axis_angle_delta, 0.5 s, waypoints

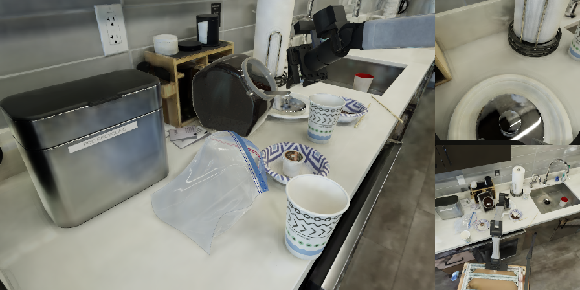R 602 -20 98, 82 -10 -56, -12 -99 0, 57. Camera 1 567 384, 75 -39 -53, -46 -89 1

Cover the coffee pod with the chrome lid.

position: 3.9 -0.8 -3.5; rotation: -0.40 -0.91 0.03 0.1; gripper: 5.8
